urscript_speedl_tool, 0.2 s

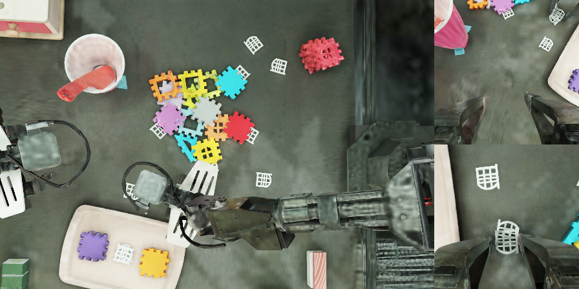R 29 829 -63, -29 95 10, 37 2 93, 29. L -201 736 7, 37 92 11, 30 -1 -95, 51. Camera 840, 13 99 4, 99 -13 0

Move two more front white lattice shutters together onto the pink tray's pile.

speedl(in_tool([0.028, -0.012, -0.074, 0.00, 0.00, 0.00]), a=5) # right
rq_move(134) # right
speedl(in_tool([0.000, 0.000, 0.000, 0.00, 0.00, 0.00]), a=5) # left
rq_move(0) # left
